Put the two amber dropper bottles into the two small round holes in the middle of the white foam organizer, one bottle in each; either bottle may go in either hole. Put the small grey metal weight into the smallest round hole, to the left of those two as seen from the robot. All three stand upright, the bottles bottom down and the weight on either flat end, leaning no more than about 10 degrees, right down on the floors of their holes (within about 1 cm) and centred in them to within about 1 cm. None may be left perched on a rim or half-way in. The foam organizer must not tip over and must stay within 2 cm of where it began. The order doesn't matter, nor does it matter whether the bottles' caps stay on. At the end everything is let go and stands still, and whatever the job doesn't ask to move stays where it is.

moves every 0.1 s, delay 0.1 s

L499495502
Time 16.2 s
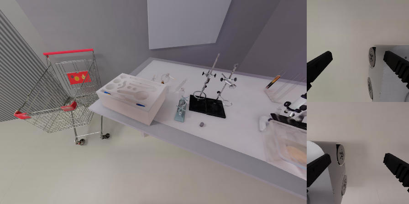C545 R605740232500598519600500500083e608622144 L397739238502597525600498501082e390622145 E500544

L500490505499500500500
L498480509497500500500
L497470513496500500500
L495459517494500500500
L493450520493500500500
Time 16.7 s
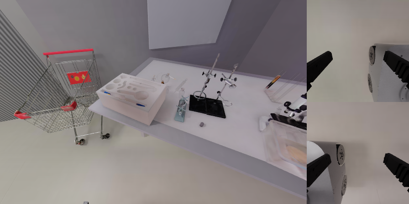C545 R605740232500598519600500500083e608622144 L395729241501598518600499501082e388623147 E500544

L493447523493500501500
L494447522493500501500
L495456519495500500500
L496465516496500500500
L498476512
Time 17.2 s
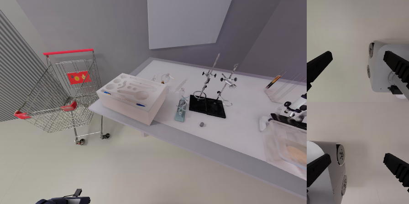C545 R605740232500598519600500500083e608622144 L391703250499600505600501501082e384629159 E500544

L500485509499500500500
L501493503
L501497502
L502499501
L502499502
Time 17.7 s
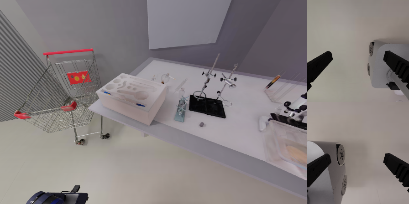C545 R605740232500598519600500500083e608622144 L391698253498600503600502501082e383631164 E500544

L502499501
L502499501
hold
L502498504501501499500e498501503
L505494514502501498500e495503510
L509488528504502497500e490505522
L513481541506503496500e486506532
L516474550507503496500e482506542
L519466557508505496500e478504551
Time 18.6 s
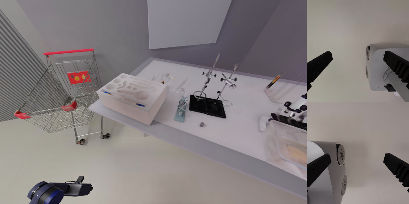C545 R605740232500598519600500500083e608622144 L396692266504599510600496497082e378632175 E500544

L520459561508506496500e475500559
L520453561508506496500e472495565
L518447559508507497500e470487567
L514443556507507498500e468480570
L510440550506506499500e467471570
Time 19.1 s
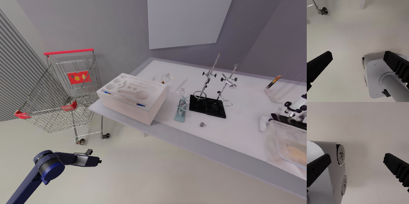C545 R608743232500598519600500500083e612625144 L410671297514597522598489485082e367632207 E500544

L504438544505505501500e467462567
L498437537504504503500e467454563
L493437531503502504500e467447556
L486438525502500504500e468442548
L480439518501498505500e469439538
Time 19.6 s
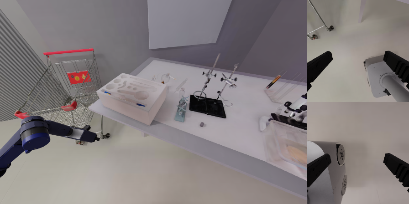C545 R608743232500598519600500500083e612625144 L410639317513595527597493478082e349609240 E500544

L476441512500496505500e471437530
L473443507500495504500e473437520
L471446502499493504500e474439512
L470450497499491503500e477443505
L471453494499491502500e479448498
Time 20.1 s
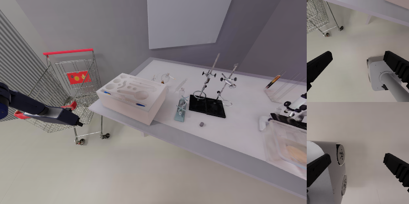C545 R605740232500598519600500500083e608622144 L394606320503597526599500488082e331574252 E500544

L473457491498491501500e482453494
L476461489498491500500e485460491
L480467489499491500500e487467489
L484473489499492499500e489474489
L487478490499494499500e492480490
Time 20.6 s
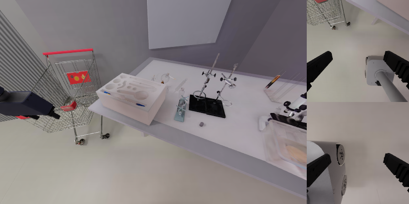C545 R605740232500598519600500500083e608622144 L381586314498598522600501505082e323552249 E500544

L491485493499496499500e494486492
L495492496e497493495
L498497498e499498498
hold
hold
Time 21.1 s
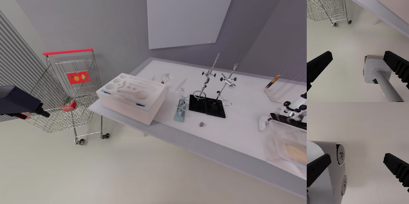C545 R605740232500598519600500500083e608622144 L378581312498598521600500510082e320547247 E500544

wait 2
B505499495
B510499489
B514498484
B517498482
B518497480
B518497480
B518496480
